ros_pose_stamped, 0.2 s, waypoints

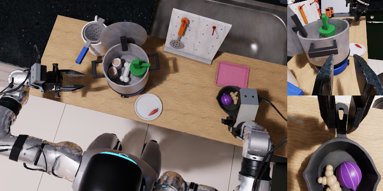R 265 -288 55, 40 10 -91, -26 96 -1, 17. L 226 187 157, 30 -95 -1, -95 -30 -7, 29. Camera 66 -52 848, 24 7 -97, 29 -96 0
right_pose: {position: {x: 0.2652, y: -0.2879, z: 0.0548}, orientation: {x: -0.131, y: 0.969, z: 0.023, w: 0.207}}
right_gripper: {position: 0.0173}
left_pose: {position: {x: 0.2261, y: 0.1872, z: 0.1567}, orientation: {x: 0.560, y: -0.438, z: 0.581, w: 0.395}}
left_gripper: {position: 0.0290}

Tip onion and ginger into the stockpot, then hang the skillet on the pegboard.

right_pose: {position: {x: 0.2679, y: -0.2839, z: 0.0626}, orientation: {x: -0.131, y: 0.968, z: 0.028, w: 0.213}}
right_gripper: {position: 0.0000}
left_pose: {position: {x: 0.2260, y: 0.1871, z: 0.1566}, orientation: {x: 0.560, y: -0.438, z: 0.581, w: 0.396}}
left_gripper: {position: 0.0295}
